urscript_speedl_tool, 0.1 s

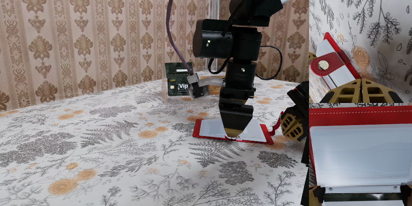R 166 207 518, -7 100 3, 25 -1 97, 85. L 258 198 450, -31 79 52, 37 61 -70, 0. Camera 228, 0 30 95, 100 0 0

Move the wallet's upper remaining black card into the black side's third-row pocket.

speedl(in_tool([0.000, 0.000, 0.000, 0.00, 0.00, 0.00]), a=5) # right
rq_move(33) # right
speedl(in_tool([-0.005, 0.005, -0.007, -0.06, -0.02, 0.02]), a=5) # left
rq_move(255) # left
